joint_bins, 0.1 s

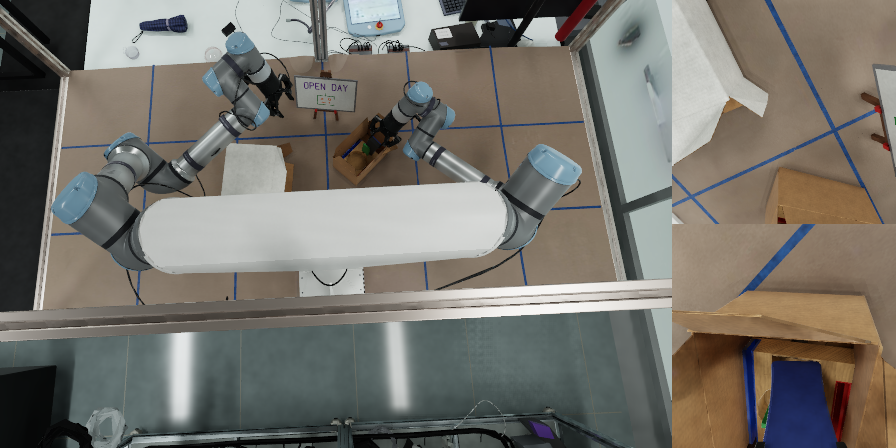R joints 49 -65 89 -56 144 111, 486 -213 153, -16 45 -88, -70 -68 -22, 50. L joints -58 -138 -93 -79 -150 -110, 555 126 336, -20 -35 -92, 86 -50 0, 76. Camera -189 -24 1645, 22 0 -98, -6 -100 -1

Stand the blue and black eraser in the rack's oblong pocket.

128 132 126 115 130 122 27 128 128 128 128 128 128 222
